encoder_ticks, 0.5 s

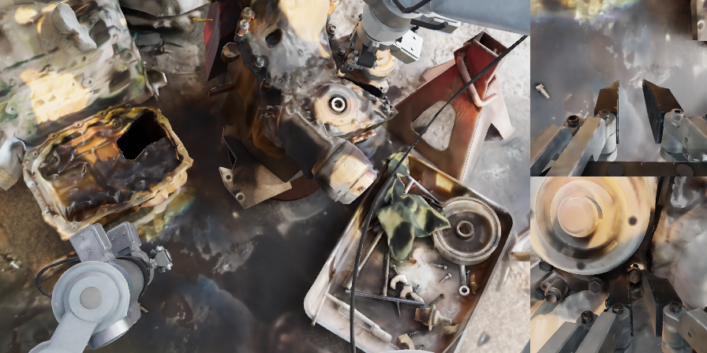R joints -126 -58 48 74 -96 16 32, 607 -322 354, 23 14 -96, -86 49 -14, 13. L joints 51 -55 9 -109 -103 35 -61, 424 87 209, 36 -27 -89, 8 -95 32, 20. Camera 104 6 1195, 38 -13 -92, -33 -94 0
620,1392,2593,2886,953,2236,2413,13,2631,1422,2151,813,881,2449,1357,20

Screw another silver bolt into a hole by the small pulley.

595,1436,2669,2878,1520,2488,2098,0,2582,1395,2189,947,756,2361,1251,20
